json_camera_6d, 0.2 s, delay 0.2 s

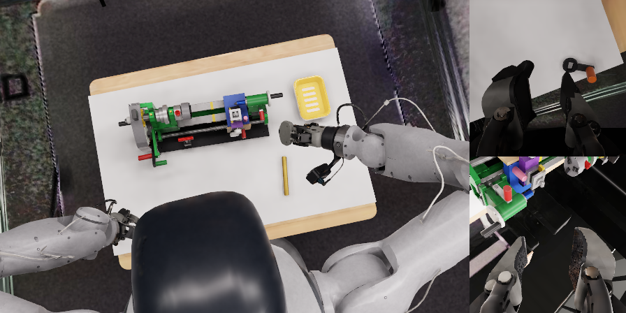R 132 -66 1146, -78 -19 59, -62 23 -75, 41. L -293 192 1241, 15 9 98, -33 94 -3, 22. Camera 1361, 0 -15 -99
{"right": {"position": [0.132, -0.066, 1.146], "rotation": [-0.001, 0.954, 0.299, -0.623, 0.233, -0.747], "gripper": 0.041}, "left": {"position": [-0.293, 0.192, 1.241], "rotation": [0.933, 0.317, -0.172, -0.327, 0.945, -0.032], "gripper": 0.022}}

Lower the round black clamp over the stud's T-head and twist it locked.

{"right": {"position": [0.146, -0.063, 1.157], "rotation": [-0.006, 0.965, 0.261, -0.563, 0.213, -0.799], "gripper": 0.041}, "left": {"position": [-0.349, 0.219, 1.253], "rotation": [0.878, 0.382, -0.289, -0.427, 0.897, -0.111], "gripper": 0.022}}
